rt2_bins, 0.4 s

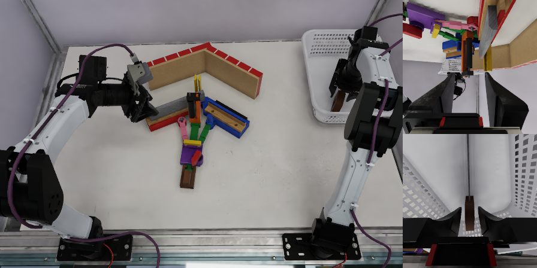R 464 -438 48, 30 -13 -94, -40 -92 0, 44. L 356 149 171, 34 -80 -50, 92 39 0, 52. Camera -177 -14 929, 50 3 -87, 0 -100 -3

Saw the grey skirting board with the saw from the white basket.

0 128 128 150 128 129 128 130 121 166 143 142 138 178 106
